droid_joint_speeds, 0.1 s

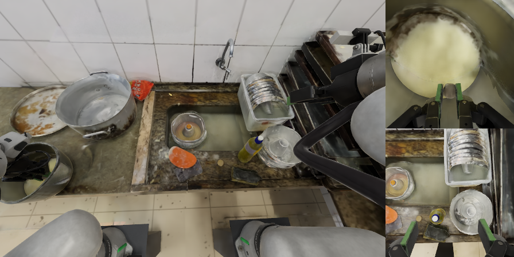R joints -3 -63 -8 -160 -3 126 -6, 351 -337 541, 49 1 -87, 2 -100 0, 91. L joints 41 -7 5 -162 2 155 24, 253 542 221, 0 -1 -100, 39 -92 0, 23. Camera 73 1 864, 51 -6 -86, -4 -100 5

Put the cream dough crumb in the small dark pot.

[0.00, 0.00, 0.00, 0.00, 0.00, 0.00, 0.00, 0.00, -0.01, 0.19, 0.00, 0.00, -0.05, 0.19, 0.04, 0.89]
